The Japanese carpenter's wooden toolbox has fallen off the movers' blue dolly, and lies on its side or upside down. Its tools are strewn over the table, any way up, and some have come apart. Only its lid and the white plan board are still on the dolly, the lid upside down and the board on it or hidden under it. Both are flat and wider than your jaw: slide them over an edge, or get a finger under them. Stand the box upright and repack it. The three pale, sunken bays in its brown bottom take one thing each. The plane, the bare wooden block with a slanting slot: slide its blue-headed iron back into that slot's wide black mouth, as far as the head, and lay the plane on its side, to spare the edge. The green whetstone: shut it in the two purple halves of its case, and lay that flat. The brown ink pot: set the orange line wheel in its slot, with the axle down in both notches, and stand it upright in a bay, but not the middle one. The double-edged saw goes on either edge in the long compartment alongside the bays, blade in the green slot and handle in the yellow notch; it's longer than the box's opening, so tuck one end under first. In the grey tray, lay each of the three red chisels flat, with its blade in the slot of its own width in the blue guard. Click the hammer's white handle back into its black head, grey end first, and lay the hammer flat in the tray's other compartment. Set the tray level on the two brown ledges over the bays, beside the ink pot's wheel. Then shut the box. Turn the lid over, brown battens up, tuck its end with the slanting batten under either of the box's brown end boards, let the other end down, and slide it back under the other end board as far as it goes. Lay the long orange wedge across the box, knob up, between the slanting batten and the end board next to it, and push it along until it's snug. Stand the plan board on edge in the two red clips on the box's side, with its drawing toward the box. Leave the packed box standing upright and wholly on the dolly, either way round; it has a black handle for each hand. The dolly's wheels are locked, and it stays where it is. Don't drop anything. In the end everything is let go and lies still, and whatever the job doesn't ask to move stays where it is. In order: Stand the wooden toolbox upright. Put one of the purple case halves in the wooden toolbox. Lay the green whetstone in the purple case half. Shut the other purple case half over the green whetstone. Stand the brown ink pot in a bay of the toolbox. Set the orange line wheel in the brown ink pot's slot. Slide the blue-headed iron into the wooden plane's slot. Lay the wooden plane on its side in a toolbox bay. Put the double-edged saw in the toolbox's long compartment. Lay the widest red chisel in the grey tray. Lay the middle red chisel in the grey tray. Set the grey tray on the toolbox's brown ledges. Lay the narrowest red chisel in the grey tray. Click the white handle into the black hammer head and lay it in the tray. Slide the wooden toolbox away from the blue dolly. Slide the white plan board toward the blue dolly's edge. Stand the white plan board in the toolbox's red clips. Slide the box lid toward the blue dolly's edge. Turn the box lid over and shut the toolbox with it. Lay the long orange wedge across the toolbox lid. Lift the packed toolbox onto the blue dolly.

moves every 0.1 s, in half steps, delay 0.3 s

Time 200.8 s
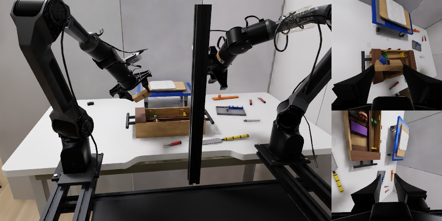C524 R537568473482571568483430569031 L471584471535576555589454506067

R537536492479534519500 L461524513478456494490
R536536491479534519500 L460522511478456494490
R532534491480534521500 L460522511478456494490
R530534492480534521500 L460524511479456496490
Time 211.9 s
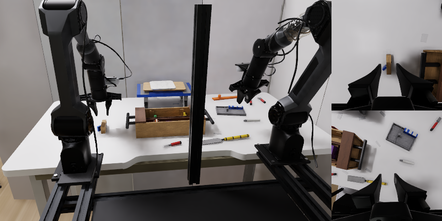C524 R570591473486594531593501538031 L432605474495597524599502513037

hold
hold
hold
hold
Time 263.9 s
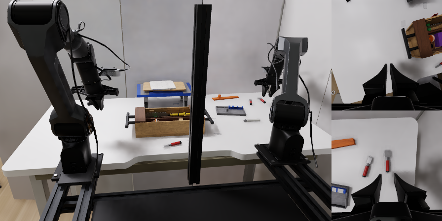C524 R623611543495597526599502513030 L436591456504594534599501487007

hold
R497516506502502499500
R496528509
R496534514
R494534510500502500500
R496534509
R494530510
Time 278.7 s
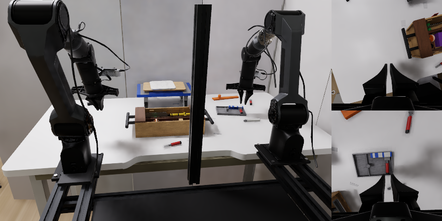C524 R584607510502599516599501487013 L436591456504594534599501487007

R525504532504504500517
R539506551504506500509
R551510563504510500500
R540510549503508498500
R540510549503508498500
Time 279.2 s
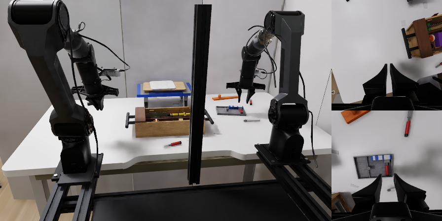C524 R585607513502598517599501486030 L436591456504594534599501487007

R544512556503508498500
R547510561503510498500
R550510559503510498500
R545510550503508498500
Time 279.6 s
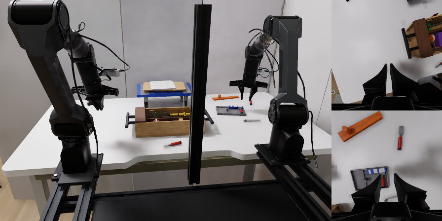C524 R591607523503598521598501482030 L436591456504594534599501487007

R539510544503506498500
R533510537502506499500
R524510521
R521510516
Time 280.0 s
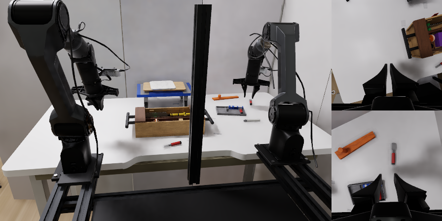C524 R598608533504597524597501477030 L436591456504594534599501487007

R520510514500504500500
R518508515
R518508515
R517508513
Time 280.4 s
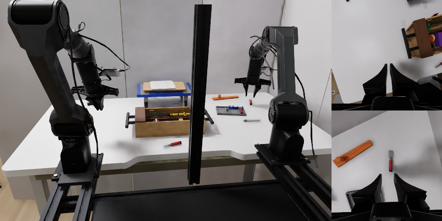C524 R601609538505597525597501475030 L436591456504594534599501487007

R517508513500504500500
R516508512
R514508508
R511508503
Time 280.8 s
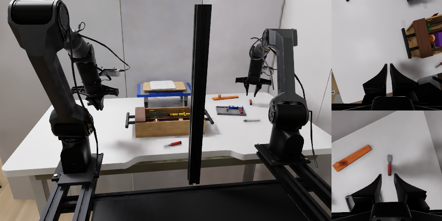C524 R603609541505597526597501474030 L436591456504594534599501487007

R509508499
R508508498
R508508498
R508508498
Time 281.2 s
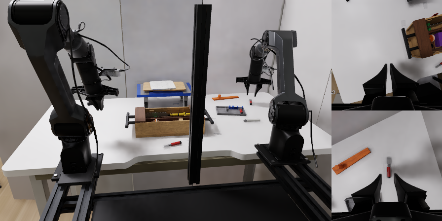C524 R604609542506596526596501474030 L436591456504594534599501487007

R506506499
R504504500
hold
hold
hold
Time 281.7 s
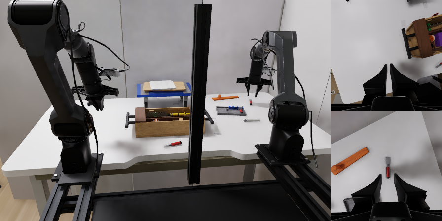C524 R605610542506597525596501473030 L436591456504594534599501487007

hold
R500516504
R501528509502500499500
R502534511
R502524511
R502518511
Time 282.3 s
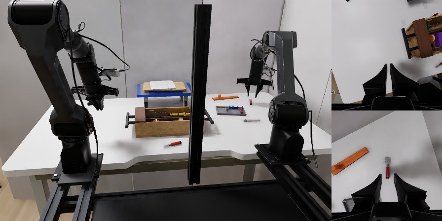C524 R605611542506597525596501473030 L436591456504594534599501487007

R502516511
R502516511
R503516510
R504514511
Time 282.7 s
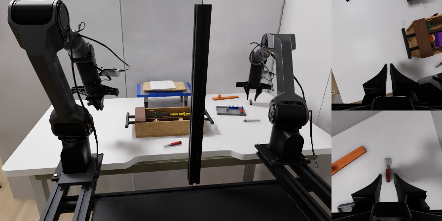C524 R605616542506597525596501473030 L436591456504594534599501487007

R503514512
R503510510
R502504508
R502500508
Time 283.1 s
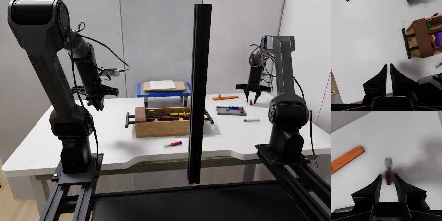C524 R605619543506597524596501473030 L436591456504594534599501487007

R501498506
R501498506
R501498506
R502498503
hold
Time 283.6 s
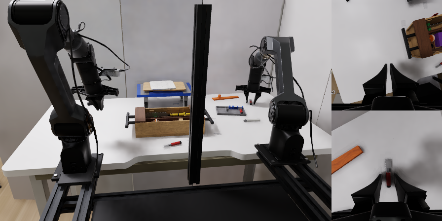C524 R605620544506597525596501473030 L436591456504594534599501487007

hold
R500500500500498500469
R502500499500498500469
R502500499499500498484
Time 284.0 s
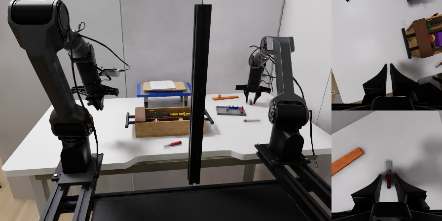C524 R605620544506596526596502473030 L436591456504594534599501487007

R500500500500500500491
R500500500500500500491
R500500500500498500491
hold
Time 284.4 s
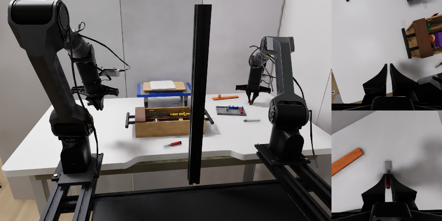C524 R605620544506596526596502473010 L436591456504594534599501487007

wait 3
R496480498
R494460497
R476450475496496500490
R462444455494494501490
R466460457494496501490
R457478446491494501490
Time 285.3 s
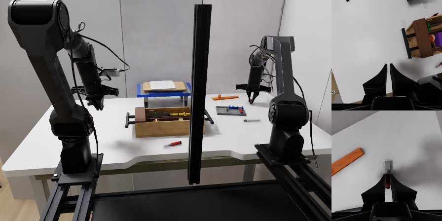C524 R605618544506596526596501473010 L436591456504594534599501487007

R450486434489494502490
R446488427489492502490
R444484428489492502490
R444482428492492502490
